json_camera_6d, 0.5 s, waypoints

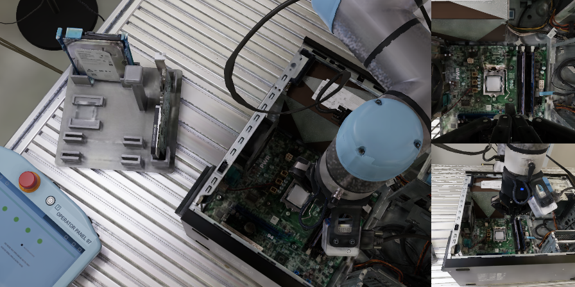R 162 84 820, 0 30 96, 83 53 -17, 0. Camera 951, 0 -30 -95
{"arm": {"position": [0.162, 0.084, 0.820], "rotation": [0.558, -0.793, 0.243, 0.830, 0.532, -0.168], "gripper": 0.000}}

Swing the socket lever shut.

{"arm": {"position": [0.170, 0.056, 0.752], "rotation": [0.559, -0.791, 0.249, 0.829, 0.534, -0.166], "gripper": 0.000}}
